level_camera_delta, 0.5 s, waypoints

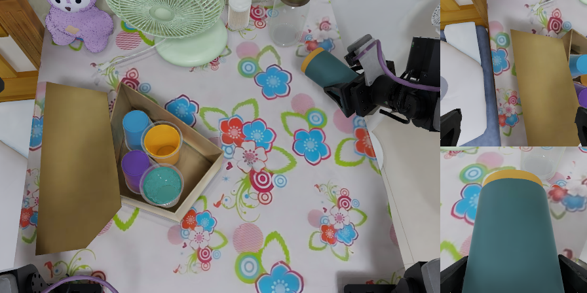R 252 620 421, -49 61 62, 78 -2 63, 66. L -345 404 268, 0 89 45, 100 -1 1, 90. Camera 712, 0 92 40, 100 0 0

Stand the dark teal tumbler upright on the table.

R489468471470455424498 L500500500
